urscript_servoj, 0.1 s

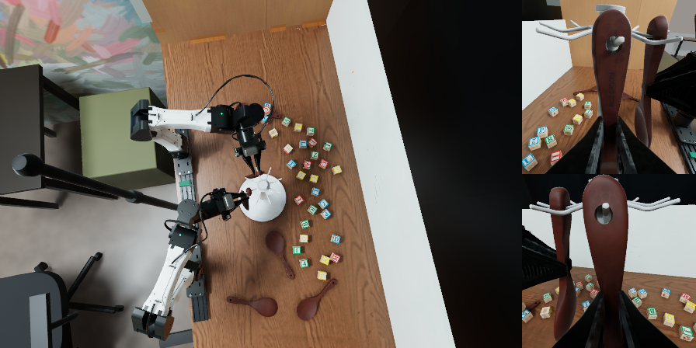R joints 65 61 46 9 53 5, 261 -16 344, 98 20 -8, 20 -98 2, 14. L joints -6 80 65 -14 76 25, 310 59 342, 13 -98 -13, -99 -14 6, 13. Camera 299 -120 1261, 3 18 -98, 99 -15 0
servoj([1.1405, 1.0633, 0.8056, 0.1516, 0.9198, 0.0786]) # right
rq_move(216) # right
servoj([-0.1087, 1.3905, 1.1332, -0.2483, 1.3282, 0.4322]) # left
rq_move(218) # left

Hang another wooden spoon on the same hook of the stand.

servoj([1.1407, 1.0684, 0.8134, 0.1439, 0.9280, 0.0754]) # right
rq_move(155) # right
servoj([-0.1079, 1.3883, 1.1204, -0.2175, 1.3325, 0.4098]) # left
rq_move(157) # left
